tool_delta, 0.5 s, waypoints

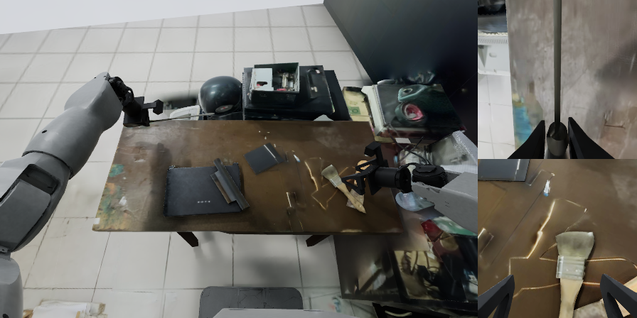R 364 688 331, -50 74 45, 79 18 59, 76. L -353 714 566, 14 98 16, 4 15 -99, 20. Base. Head 0 60. Camera 799, 0 87 49, 100 0 0

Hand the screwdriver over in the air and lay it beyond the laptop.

R464503535482479497501 L503507557505486507480 B500500500 E500501
